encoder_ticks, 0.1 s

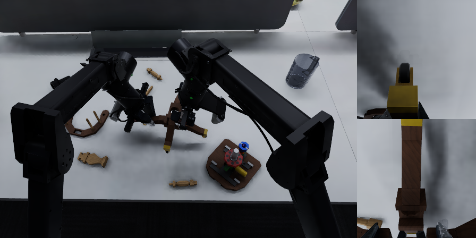R joints 36 132 131 -76 -9 139, 399 9 118, 6 25 -97, -97 23 0, 52. L joints -17 133 116 -70 28 -90, 422 99 54, -11 -46 -88, 97 -26 1, 18. Camera 4 4 707, 54 2 -84, -1 -100 -3
2463,3549,3543,1189,1951,3628,52,1860,3558,3362,1251,2363,1021,18

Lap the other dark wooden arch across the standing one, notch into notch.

2472,3563,3561,1185,1948,3645,10,1861,3560,3360,1248,2355,1021,0
